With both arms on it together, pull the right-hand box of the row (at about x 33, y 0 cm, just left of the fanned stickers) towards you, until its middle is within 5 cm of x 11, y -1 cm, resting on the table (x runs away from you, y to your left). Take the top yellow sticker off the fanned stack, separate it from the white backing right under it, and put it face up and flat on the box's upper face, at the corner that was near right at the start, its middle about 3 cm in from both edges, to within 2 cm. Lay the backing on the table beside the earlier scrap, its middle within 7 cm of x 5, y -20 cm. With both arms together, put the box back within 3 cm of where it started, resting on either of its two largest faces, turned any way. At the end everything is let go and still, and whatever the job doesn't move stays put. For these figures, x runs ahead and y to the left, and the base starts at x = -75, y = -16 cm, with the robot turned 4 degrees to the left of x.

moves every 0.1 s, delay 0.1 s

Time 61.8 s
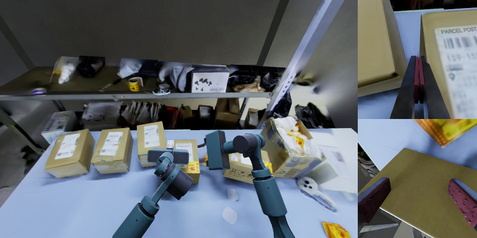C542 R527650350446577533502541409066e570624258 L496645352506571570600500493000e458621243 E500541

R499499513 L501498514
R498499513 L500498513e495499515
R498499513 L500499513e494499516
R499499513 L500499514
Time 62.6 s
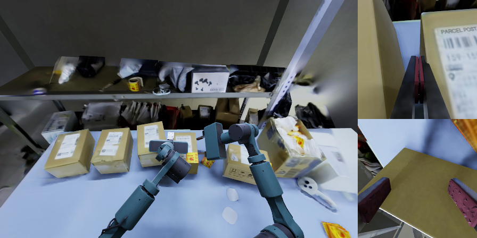C542 R527650361446578533502541409066e572620267 L496645363506571570600500492000e456618253 E500541

R498499513 L500498513
R498499513 L500499514
R499499513 L501498514e494496515
R499499513 L500498514e494496515
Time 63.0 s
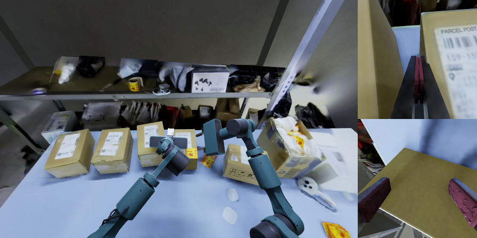C542 R527650366446578533502541409066e573617272 L496645369506571570600500492000e456616258 E500541

R498499513 L500498514
R501499508 L498499507
R504498502e509500503 L495498502
R504499500e509502502 L494500500
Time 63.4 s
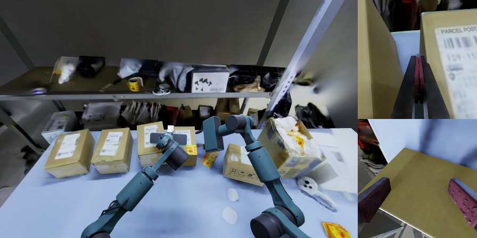C542 R526649370446577533502541409066e575615276 L495644373506571570600499492000e454615262 E500541

R506501500 L493500500
R511482495 L495482494500500500514
R516463490 L497463488500500500505
R514466485500499500506 L495467483500500500514
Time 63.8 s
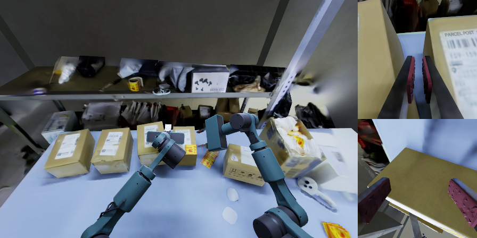C542 R531641368446577533503541409066e577615276 L493636370507571570600499491004e455615260 E500541

R511475481500499500506 L492475480500500500517
R510479480500500500507 L490480479500500500529
R510480479500500500505 L490481478500500500522
R509480479501500500506 L489481478500500500530e497506494
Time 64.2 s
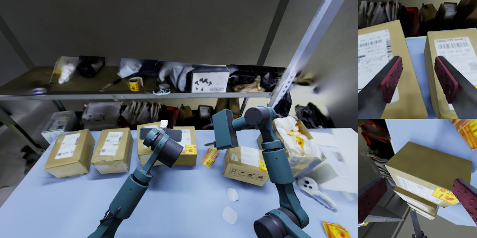C542 R535630360445577533504542409077e578616275 L488626361506571570600500491043e457616257 E500541

R509480480501500500505 L489481478500500500521e496506496
R509480480500500500507e505503498 L489481478500500500529
R509480479500500500505e505502500 L489481478500500500521
R506490488 L494490488500500500508
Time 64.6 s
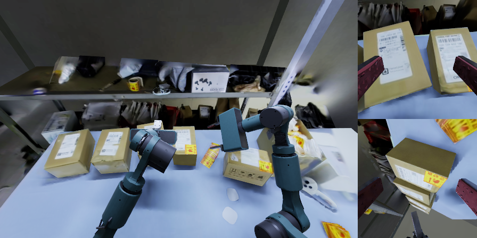C542 R539622350445577533504542409086e578618273 L483617352507571571600500491085e457618255 E500541

R501498498 L499498498
hold
hold
hold
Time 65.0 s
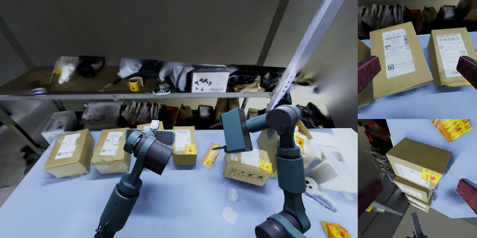C542 R540621350445577534504542409086e578618273 L483616351507570571600499491085e457618254 E500541

hold
hold
hold
hold
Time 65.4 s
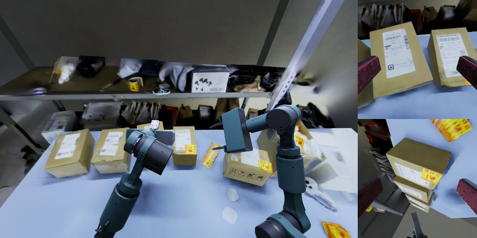C542 R540621350445577534504542409086e578618273 L483616351507570571600499491085e457618254 E500541

hold
hold
hold
hold
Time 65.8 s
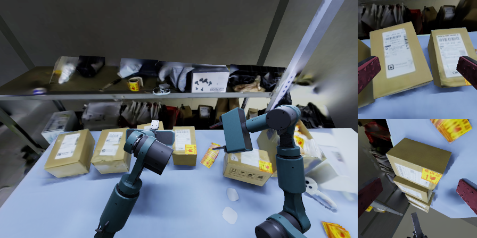C542 R539621350445577534504542409086e578618273 L483616351507570571600499491085e457618254 E500541

hold
hold
